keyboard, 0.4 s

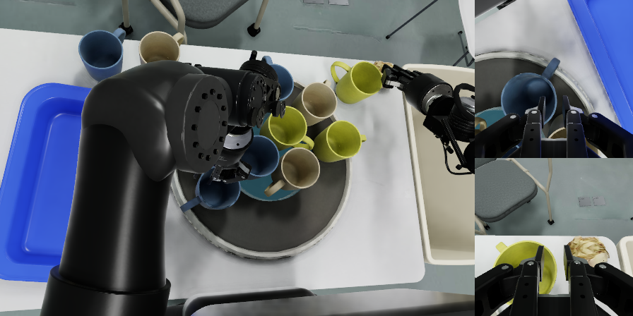R 561 734 402, -6 71 70, 100 2 6, 25. L 113 713 126, -8 96 -25, -90 4 44, 25. Camera 874, 24 95 22, 97 -24 0

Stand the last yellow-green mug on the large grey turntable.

R> d1 f17 s2
